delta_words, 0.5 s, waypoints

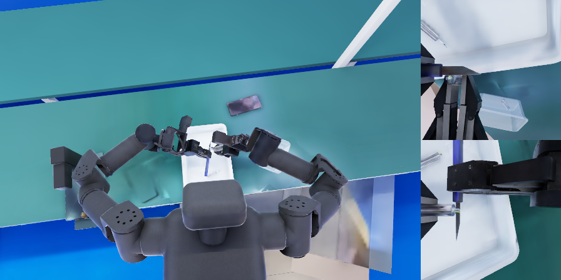R 26 1169 325, -56 82 8, 13 0 99, 13. L -24 1155 298, 73 67 -14, 67 -74 -7, 15. Camera 1298, -1 95 30, 100 1 0

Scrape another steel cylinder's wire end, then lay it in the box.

R right 0 tipaway 0 close 13 L left 1 up 1 near 11 tipaway 0 close 15
